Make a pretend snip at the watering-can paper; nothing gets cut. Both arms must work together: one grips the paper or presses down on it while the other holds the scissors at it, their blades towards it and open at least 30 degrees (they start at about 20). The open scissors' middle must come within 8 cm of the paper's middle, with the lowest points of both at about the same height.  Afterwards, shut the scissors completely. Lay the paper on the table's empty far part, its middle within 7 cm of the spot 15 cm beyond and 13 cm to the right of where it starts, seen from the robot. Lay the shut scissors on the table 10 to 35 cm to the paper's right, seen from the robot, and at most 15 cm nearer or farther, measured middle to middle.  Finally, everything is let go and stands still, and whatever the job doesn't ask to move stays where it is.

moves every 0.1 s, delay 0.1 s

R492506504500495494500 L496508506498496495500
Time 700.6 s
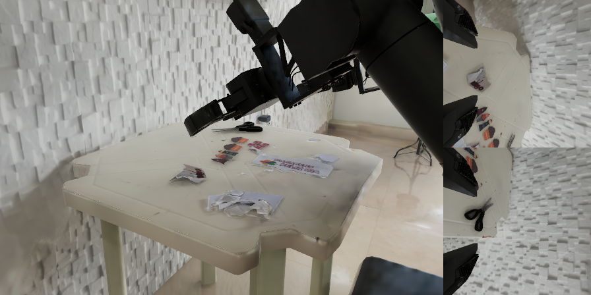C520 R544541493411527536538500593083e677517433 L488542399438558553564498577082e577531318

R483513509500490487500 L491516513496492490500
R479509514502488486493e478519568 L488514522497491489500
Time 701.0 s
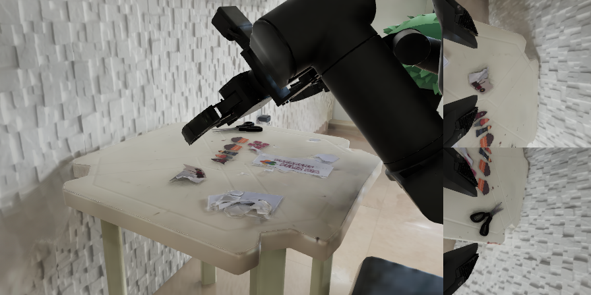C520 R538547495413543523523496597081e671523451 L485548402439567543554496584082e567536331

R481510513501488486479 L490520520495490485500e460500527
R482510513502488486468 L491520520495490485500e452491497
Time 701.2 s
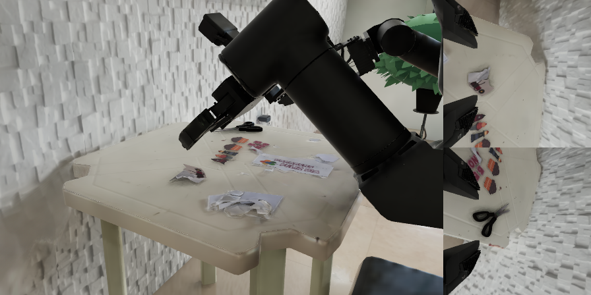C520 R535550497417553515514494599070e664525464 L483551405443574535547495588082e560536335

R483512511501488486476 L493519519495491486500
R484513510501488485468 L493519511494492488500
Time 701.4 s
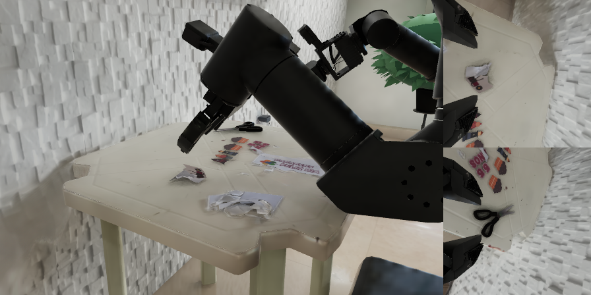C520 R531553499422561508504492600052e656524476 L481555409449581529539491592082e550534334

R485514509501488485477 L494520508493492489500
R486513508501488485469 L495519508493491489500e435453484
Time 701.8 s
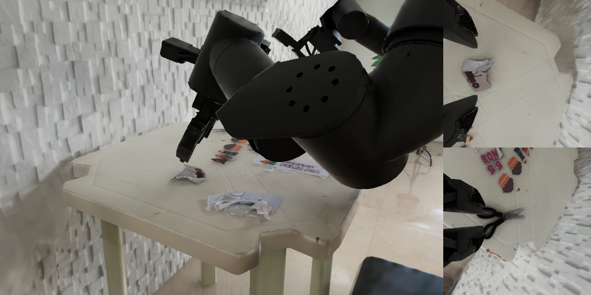C520 R526559502436577496485493599017e642517495 L479563413461591516525493597082e524518323

R494507505500494492488 L496508504496496494500
R495510502500493490492e478477523 L497509503497494493500
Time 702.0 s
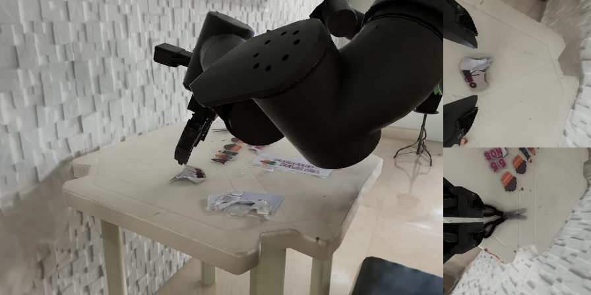C520 R525560502442581492479494598006e636512500 L479565414465593513522495597082e518514324

R495508506501493491500 L495508502497494494500
R497505505501496495500 L497505502498497496500e486486505
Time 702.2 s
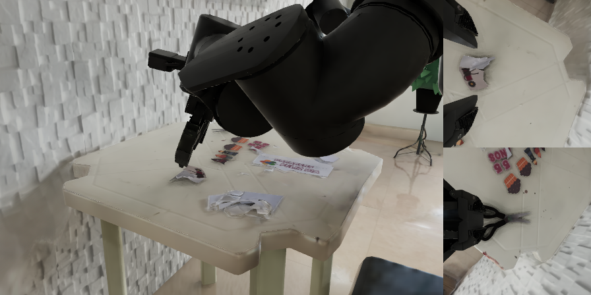C520 R524562503448585489473496596000e632508504 L478567415469595509517496598082e515511326

R497505504501496495500 L497505501497497496500e487487506
R497506502500495493500 L497505501497496496500
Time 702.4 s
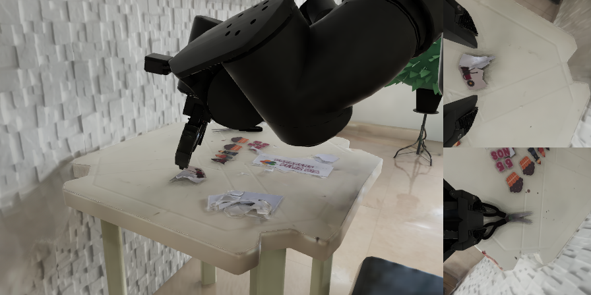C520 R524563503451587488470497595000e629505507 L478568415472596507515497599082e513509328

R496505504501495493500 L498506502497495495500
R497506505501495493500 L499506503498496495500
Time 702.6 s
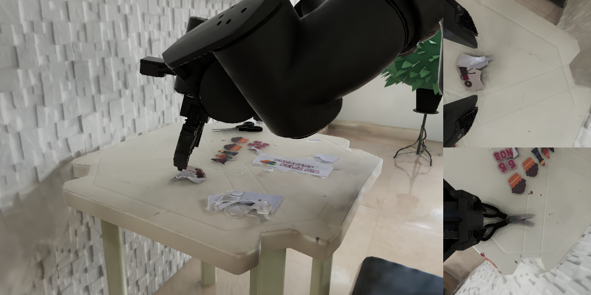C520 R523565503456589486467499594000e626503508 L478569416475597504512499599082e511507329

R498505503501496495500 L497504502498497496500
R498502503 L499502501e493492503
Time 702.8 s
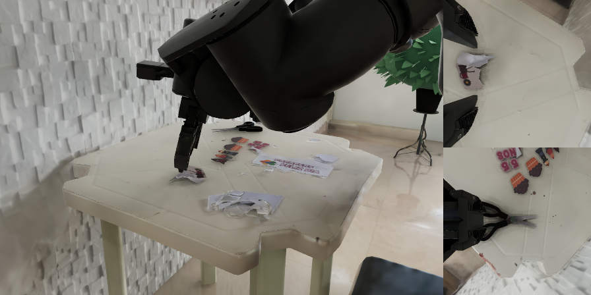C520 R523566504461591485463500593000e623501509 L477570416479598502509499600082e510506331

Re498494503 Le495494500
Re499495503
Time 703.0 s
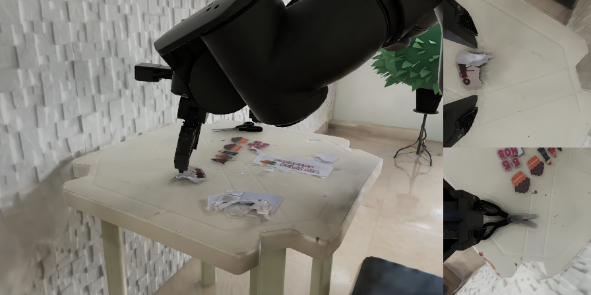C520 R523566504462591485462500593000e622500510 L477571416480598501508500600082e508505332

R499499503
hold
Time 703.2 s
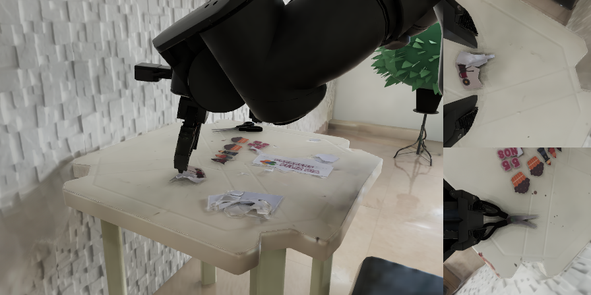C520 R522566504462591485462500593000e622499510 L477571416480598501508500600082e508505332

hold
hold
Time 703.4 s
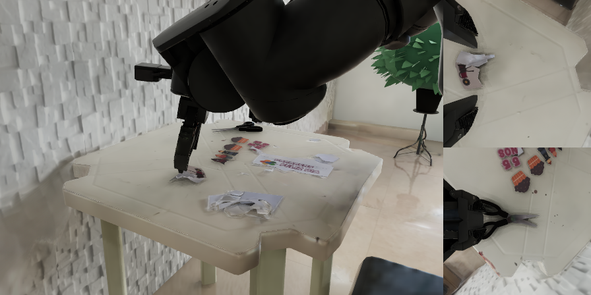C520 R522566504462591485462499593000e622499510 L477571416480598501508500600082e508505332

R499503499 L500505500
R499507499 L500510499
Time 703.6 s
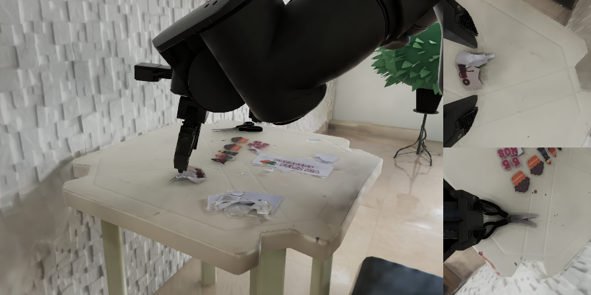C520 R522566504462591485463499593000e621499510 L477571416480598502508500600082e508505332

R500508498 L500512498500499501500
R501508498499500499500 L501512498e496492497
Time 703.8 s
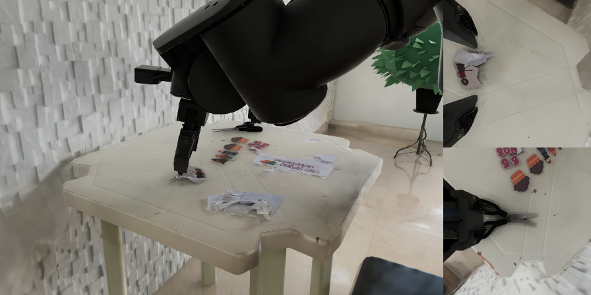C520 R522567504462591485463499593000e621499510 L477572416479598502508500600082e508505332

R500506499 L502509498e493489498
R500505499 L499505497
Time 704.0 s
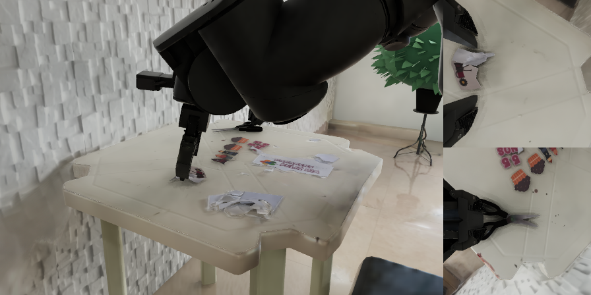C520 R522569504462591485463500593000e621500510 L478575416479598502507499600082e508504331

R499504499500499500515 L500500500500500500486
R499503499500499500515 L501497500500499500486
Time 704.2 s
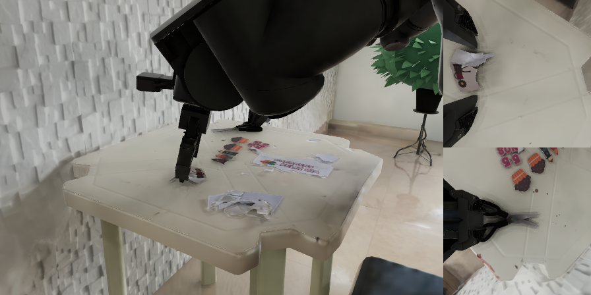C520 R522569504462591484462500593001e621500510 L477575416479598502507500600082e507503331

R500504499500500499527 L501494500500499500474e493489498
R499503499500500500520 L501494499500500500480e492486498
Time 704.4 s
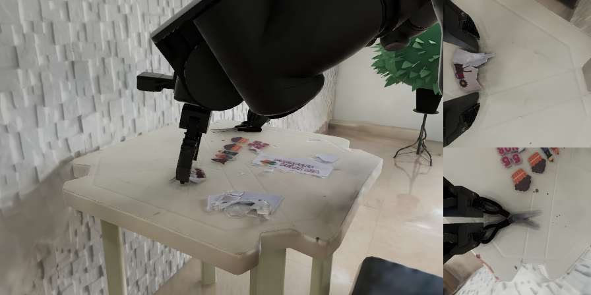C520 R522570504462591484462500592012e621500510 L478575416479598502507499600071e507502331

R498503499500500500516e498496502 L499496499500501501479
R498503499500500500509e498495503 L500499500500500500481
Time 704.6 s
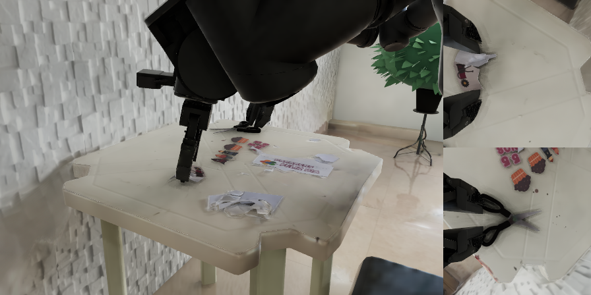C520 R521570503462591484462501592026e620500510 L478574416479598502507499600065e505500330

R500493501500500499505 L500489500500500500481
R500483502 L500478500499500500482e491483498
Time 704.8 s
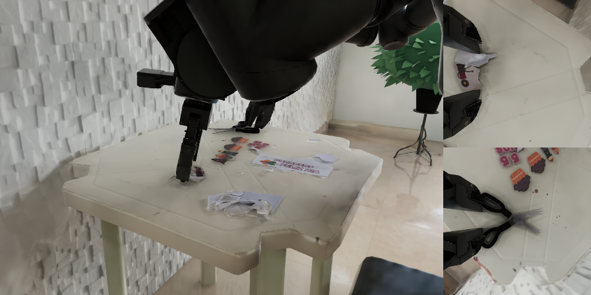C520 R521571503463591484462501592031e620499510 L478573416479598502507499600065e505499330

R499486502 L498482500e492485499
R499495500 L497493500
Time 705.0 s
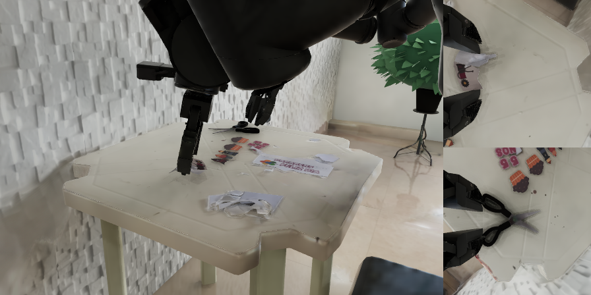C520 R521567503463591484462501592032e619498511 L478569416480598502507499600065e503496330

L500501498
hold
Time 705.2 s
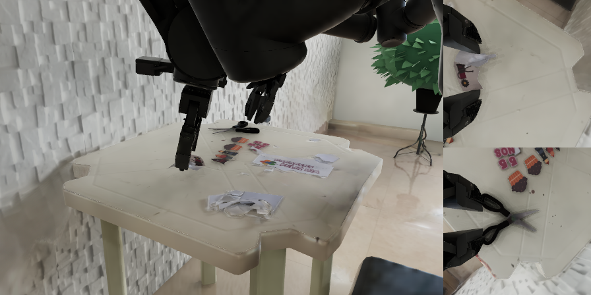C520 R521567503463591484462501592033e619498511 L478568416479598502507500600065e503495330

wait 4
R499499492501508500506 L497499503502508500490
R497498484501515501506 L495497506504516501490
R495499476499516501511 L491494506504519502490
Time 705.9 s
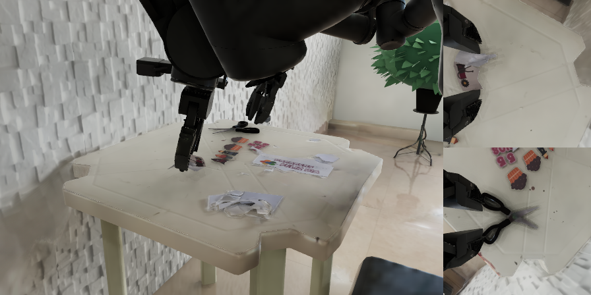C520 R521567502462592489470499595035e618501509 L478568417480598505515498599065e503494330

R496501481499517501508 L490494506504519501490
R495502489500518501507 L490494507504519501490
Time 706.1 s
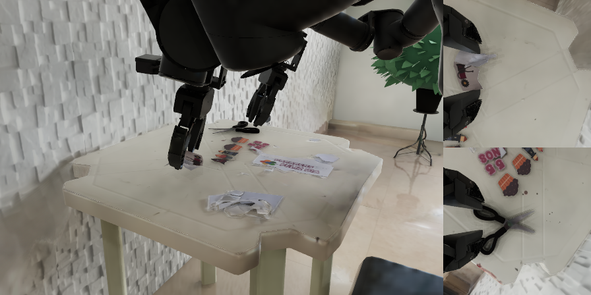C520 R520567496460591492480500598041e615506505 L477567418480597511529495596065e502492329

R496505492500520500500 L489494506504518502490
R498512493499514500500 L490494507504519502490
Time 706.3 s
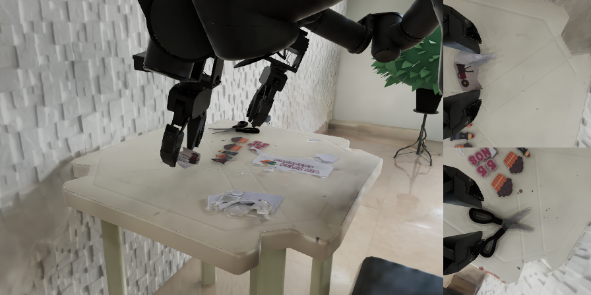C520 R519567495459591497491499600044e614509503 L475566420482597517542492590065e501490329

R500517497499507499500 L490494506504519502490
R502511498499502499478e508489511 L490494506504519501490
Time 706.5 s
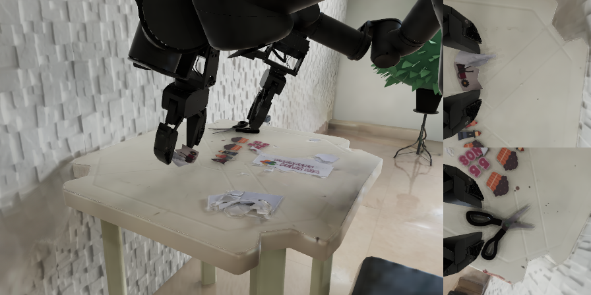C520 R518570494459591500499499600045e613511500 L474565421484596522555490583065e500488329

R502502500500500500478e508482517 L491494507504518501490
R502501505501500500466 L491494507504518502490
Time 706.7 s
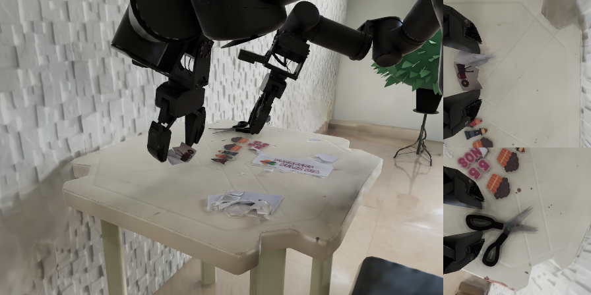C520 R519571493459591499499500600036e614510502 L472564423487595527566487574065e499486330

R499500500500500500476 L492493508504519502490
R499495500500500500478 L493494506503514501490
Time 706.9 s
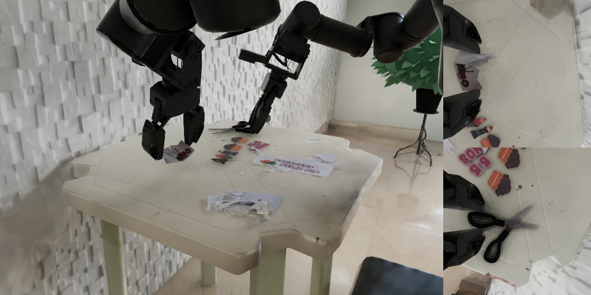C520 R519571494459591500500500600031e615508504 L471564424491594532575486564065e498484332

R499491500500500500478e500484512 L493495505502509501490
R498489501500500501478e501480515 L496497503501506501490
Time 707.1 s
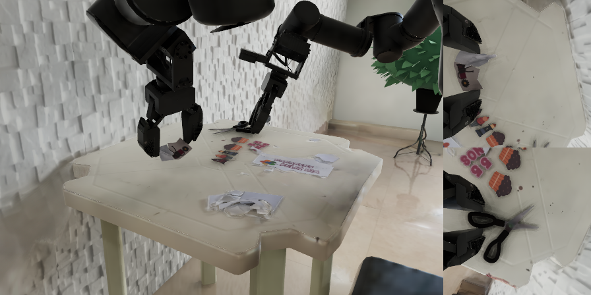C520 R519570493460591499499501600031e615507504 L470563425493594534581485557065e497483333

R499491504 L497497503501505501490
R499492500 L498497503501505501490
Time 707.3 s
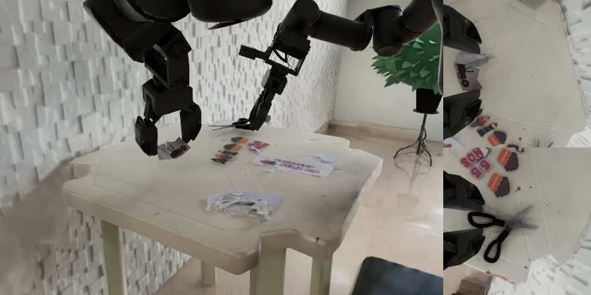C520 R519568493459591500500500600031e616503507 L470562426494593535583485553065e497482334

R498492500 L497498502501504501490
R498491501e499485509 L498498502501504500490
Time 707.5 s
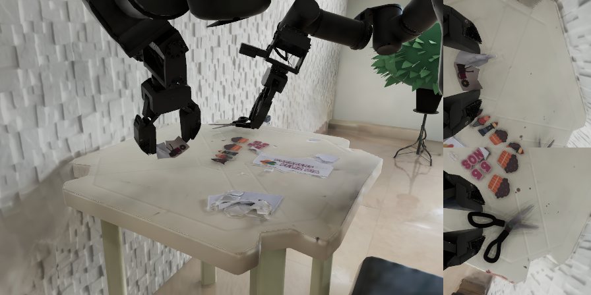C520 R519567493459591500499500600031e615502508 L469562426495593536585485551065e497482335

R498492501e500482511 L499499501501504500490
R499496503
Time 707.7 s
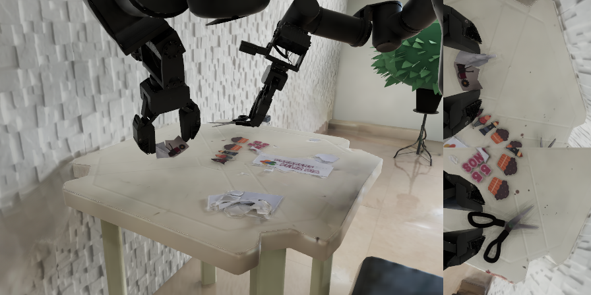C520 R519565493459591499499501600031e616500509 L469562426496593537586484548065e497481335

hold
hold
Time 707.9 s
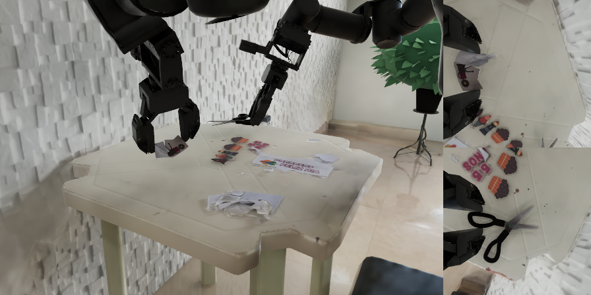C520 R519565493459591500499500600031e616498510 L469562426496593537587484547065e497481335

R498498501
R498498501
hold
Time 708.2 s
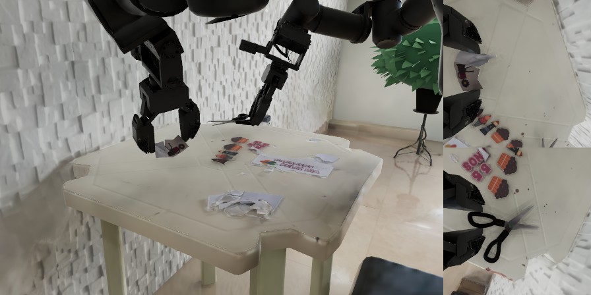C520 R519565493459591500499500600031e616498510 L469562427496593537587484547065e497481335

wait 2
R492500497500497499490 L499499515500504500490
R485500495501494499490 L499499530501508500490
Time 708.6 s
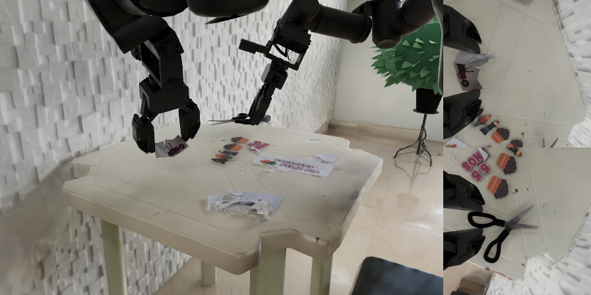C520 R519565493459591500499500600031e615498510 L469562427497593537587484546065e496481336

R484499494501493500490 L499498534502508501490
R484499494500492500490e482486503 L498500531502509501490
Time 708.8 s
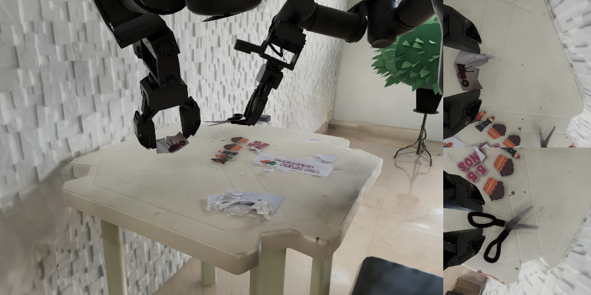C520 R515565492459591498494499600031e611497510 L469561434499592539590484540065e495480342

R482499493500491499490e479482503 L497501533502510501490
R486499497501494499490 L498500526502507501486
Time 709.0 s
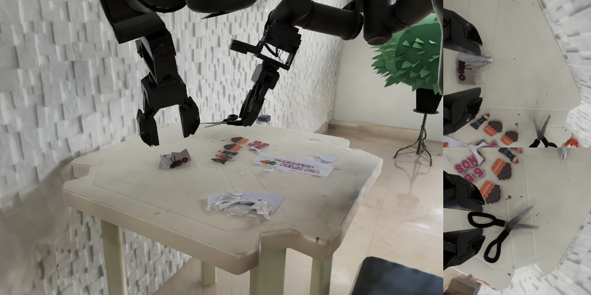C520 R512565490460591495488500599031e608495510 L469562440502592540593483534055e495480347

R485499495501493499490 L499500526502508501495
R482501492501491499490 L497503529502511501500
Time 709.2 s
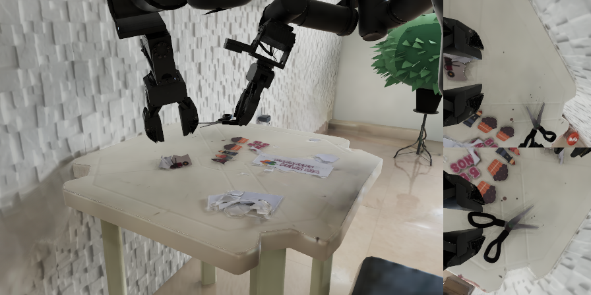C520 R509564490461592494483500599031e604493510 L469562445504591541595483528046e495479353

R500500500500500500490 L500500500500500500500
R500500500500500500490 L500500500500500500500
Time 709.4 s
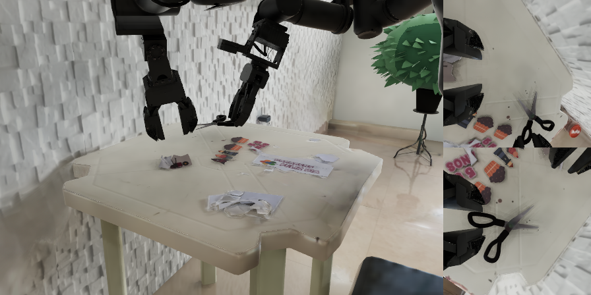C520 R506564488461592492479499598031e601492509 L469562450506591542596484522046e495478357

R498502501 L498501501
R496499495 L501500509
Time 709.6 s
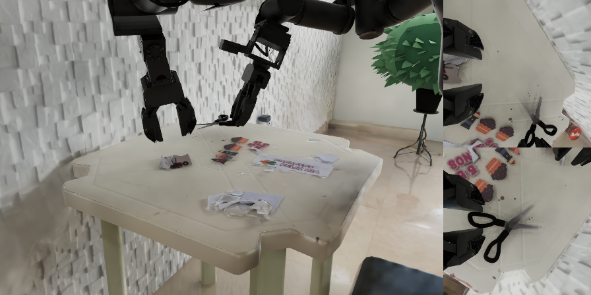C520 R507565489461592492479499598031e602492510 L468562448506591542596483523046e495478356

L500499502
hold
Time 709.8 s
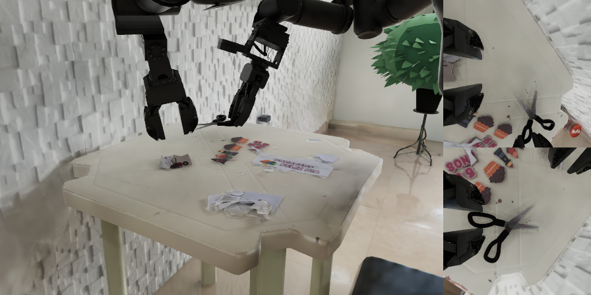C520 R506564488461592492478500598031e601492509 L469562450507591542596483521046e495478357

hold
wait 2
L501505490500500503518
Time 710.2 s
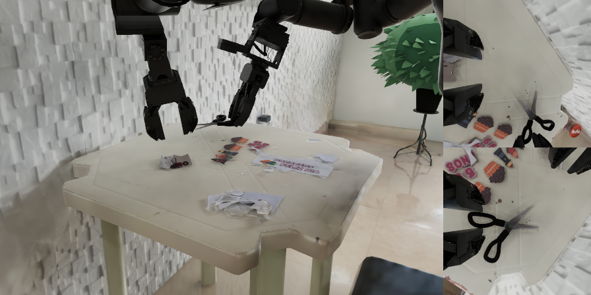C520 R506564488461592492478500598031e601492509 L469562450507591542596483521046e495478357

L503508482500501506518
L505510479500501506514
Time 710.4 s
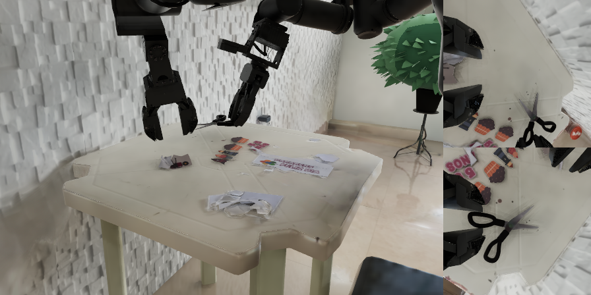C520 R506564488461592492478499598031e601492509 L468563448503591542597487521053e495478354

L505507486500501504506
L505506490500501504520
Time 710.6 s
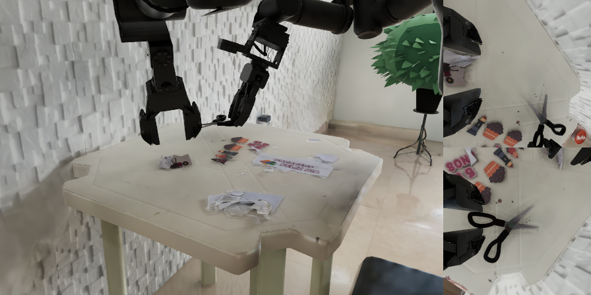C520 R506564488461592492478499598031e601492509 L469565443500591542597491521063e495479349

L503506492500500504519
L504507493500500503515
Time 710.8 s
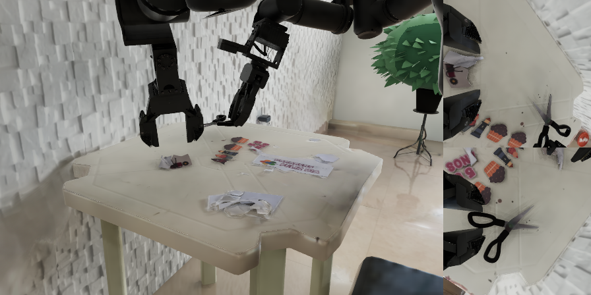C520 R506564488461592492478499598031e601492509 L469566441497591542598494520070e495480346

L503505495500501503507
L503504495
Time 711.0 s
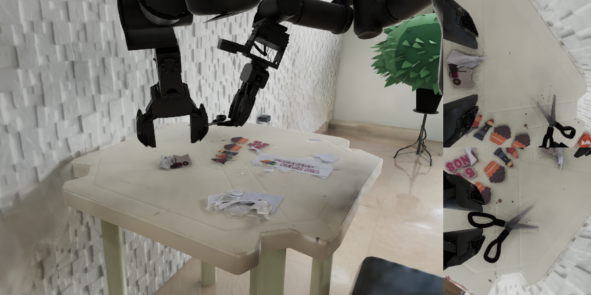C520 R506564488461592492478499598031e601492509 L470567440495591542598496520082e495481344

L501505495500500503500
L500506493500500503500
